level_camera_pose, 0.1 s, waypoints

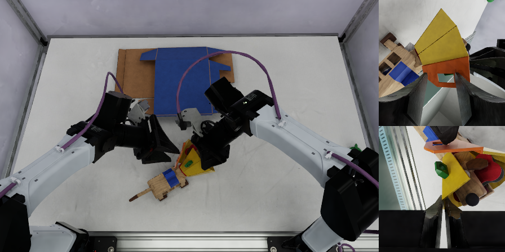R 29 737 230, -62 74 -27, 18 47 86, 2. L -59 732 262, 77 62 13, 59 -78 23, 40. Camera 869, -1 91 42, 100 1 0
R507684308438574473518547586002 L485683315577562513559422523040

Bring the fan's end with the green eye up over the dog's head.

R507684308438574474518545588000 L485683316578561514558421521040
